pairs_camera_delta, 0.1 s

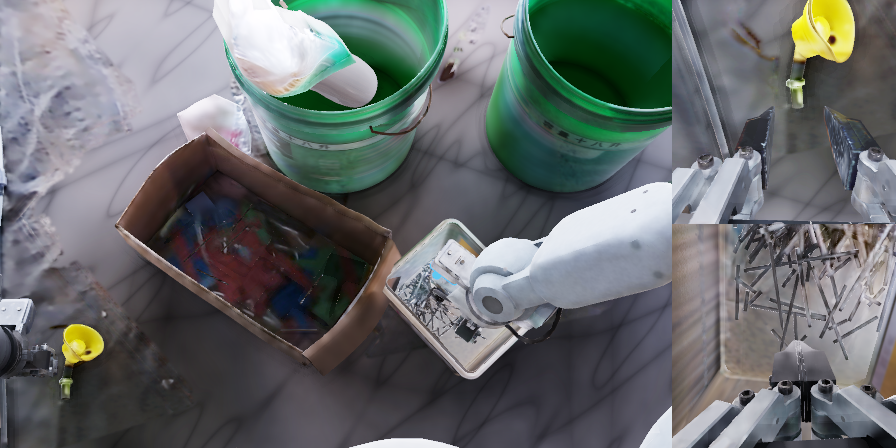R 204 159 1159, 0 32 95, 63 -73 25, 1. L -421 211 1073, 0 31 95, 100 -3 1, 33. Camera 1188, 0 -32 -95

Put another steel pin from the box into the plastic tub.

R: position x=-2 y=-2 z=-2 rotation rx=+0.1 ry=+0.0 rz=+0.0 grip=-1 | L: position x=+0 y=+0 z=+0 grip=-1
